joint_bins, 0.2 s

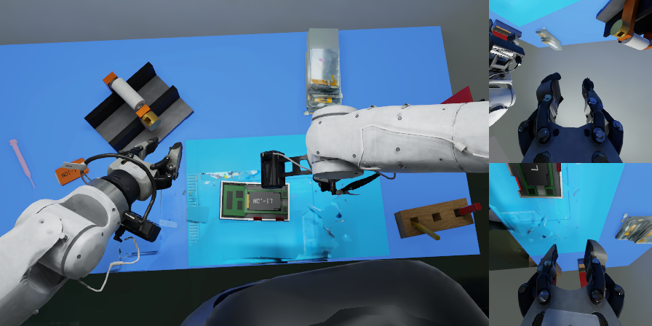R joints -143 71 122 -105 6 -8 45, 380 -170 103, 7 -8 -99, 98 -16 8, 51. L joints 19 -21 -12 -127 -175 -18 26, 433 118 245, 58 -55 -60, 60 79 -15, 37. Camera 191 26 1005, 25 -5 -97, -19 -98 0

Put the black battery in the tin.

122 136 134 132 135 133 130 111 128 128 128 128 128 128 128 76
